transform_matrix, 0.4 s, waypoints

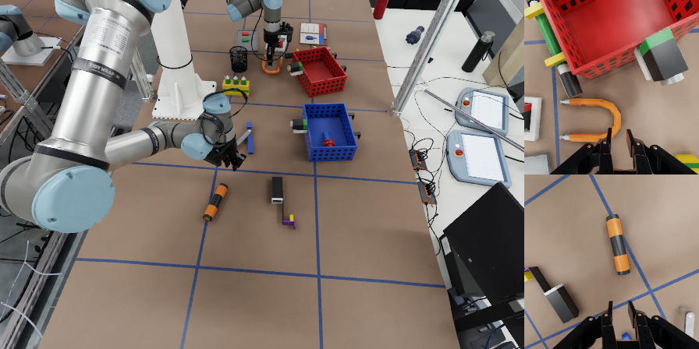R 272 -453 106, 7 4 -100, -89 46 -4, 31. L 385 231 75, 0 0 -100, -7 -100 0, 30. Camera 416 -1124 1014, -3 58 -82, 100 6 1
right matrix: -0.455 -0.888 0.069 0.272 -0.888 0.458 0.036 -0.453 -0.063 -0.045 -0.997 0.106; gripper: 0.031
left matrix: 0.997 -0.073 0.000 0.385 -0.073 -0.997 0.005 0.231 0.000 -0.005 -1.000 0.075; gripper: 0.030

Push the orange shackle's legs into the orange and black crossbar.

right matrix: -0.275 -0.961 -0.003 0.225 -0.961 0.275 -0.004 -0.562 0.004 0.002 -1.000 0.082; gripper: 0.032
left matrix: 0.997 -0.074 -0.001 0.385 -0.074 -0.997 0.003 0.231 -0.001 -0.003 -1.000 0.075
